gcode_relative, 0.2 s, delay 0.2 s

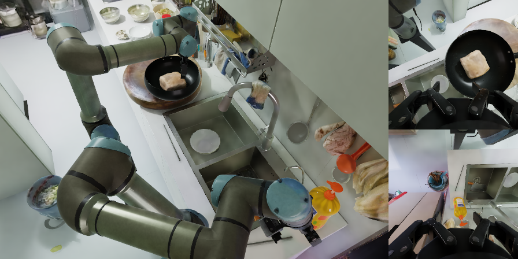R 359 -409 596, 44 -4 -90, 13 99 2, 87. L 477 454 453, -11 4 -99, 50 86 -2, 88. Camera -28 -479 1334, 32 53 -79, 85 -52 0

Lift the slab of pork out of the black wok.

T2 G91 G1 X-0.2 Y10.5 Z-13.6 A-1.2 B1.7 C-1.0 S87.6
